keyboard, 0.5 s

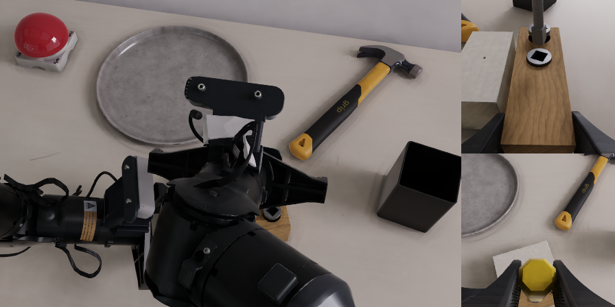R 18 431 249, 16 72 68, 98 -2 -21, 24. L -50 588 233, 87 48 14, 16 -1 -99, 48. Camera 632, 0 86 51, 100 0 0

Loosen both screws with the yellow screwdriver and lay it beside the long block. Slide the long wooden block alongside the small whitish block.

R> a6 f13 s4 q1 x24 L> x43
